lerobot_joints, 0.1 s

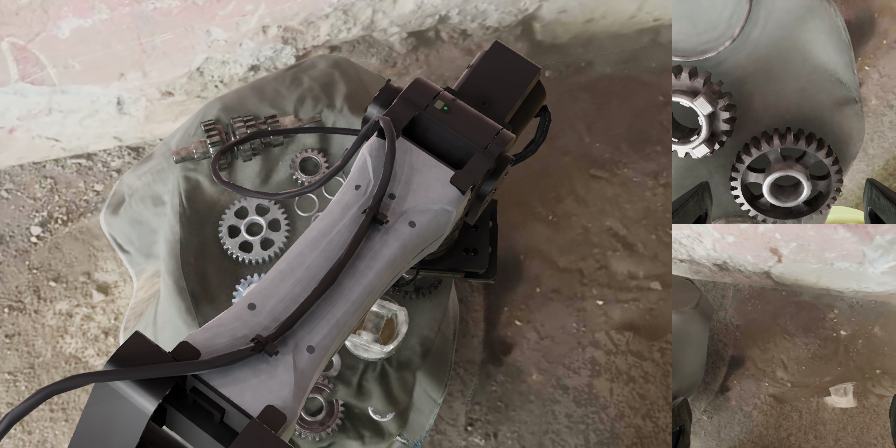R joints -12 77 98 -83 -6 -11, 280 -353 304, 49 0 -87, 1 -100 1, 98. L joints -55 135 115 -69 0 -31, 266 -69 30, 0 -2 -100, -40 -92 1, 74. Camera 92 60 764, 29 -10 -95, -33 -95 0
{"right_j1.pos": -12.0, "right_j2.pos": 76.7, "right_j3.pos": 98.2, "right_j4.pos": -82.5, "right_j5.pos": -5.9, "right_j6.pos": -11.1, "right_grip.pos": 100, "left_j1.pos": -55.0, "left_j2.pos": 135.3, "left_j3.pos": 115.3, "left_j4.pos": -69.0, "left_j5.pos": 0.2, "left_j6.pos": -31.3, "left_grip.pos": 75}

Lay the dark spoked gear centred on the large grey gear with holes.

{"right_j1.pos": -12.0, "right_j2.pos": 76.7, "right_j3.pos": 98.2, "right_j4.pos": -82.5, "right_j5.pos": -5.9, "right_j6.pos": -11.1, "right_grip.pos": 100, "left_j1.pos": -55.0, "left_j2.pos": 138.3, "left_j3.pos": 114.6, "left_j4.pos": -69.0, "left_j5.pos": 0.4, "left_j6.pos": -31.3, "left_grip.pos": 74}
